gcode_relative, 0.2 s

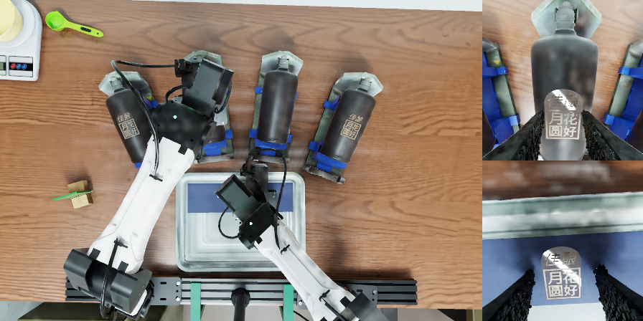R 242 -31 18, 18 0 -98, 3 -100 1, 53. L 455 94 150, 37 7 -93, 15 -99 -2, 35. Camera 301 6 851, 4 0 -100, 3 -100 0

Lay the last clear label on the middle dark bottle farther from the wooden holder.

T1 G91 G1 X0.7 Y-0.6 Z0.1 A0.0 B0.0 C0.0 S52.2
T2 G91 G1 X0.1 Y-0.5 Z0.1 A0.0 B0.0 C0.0 S58.9
